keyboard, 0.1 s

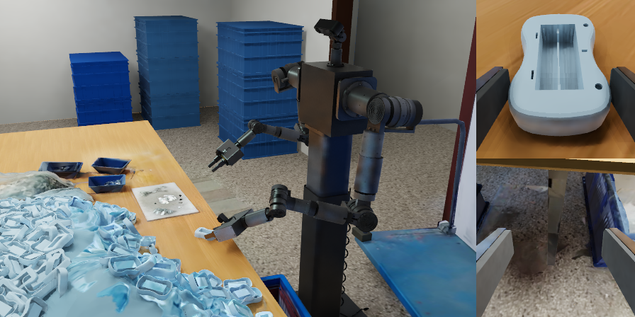R -127 835 2163, -76 60 -27, -37 -5 93, 49. L -95 846 1526, -75 50 42, 49 0 87, 51. Camera 867, 0 34 94, 100 0 0

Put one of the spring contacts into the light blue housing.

R> a3 s5 l2 x7 L> w4 e1 x15
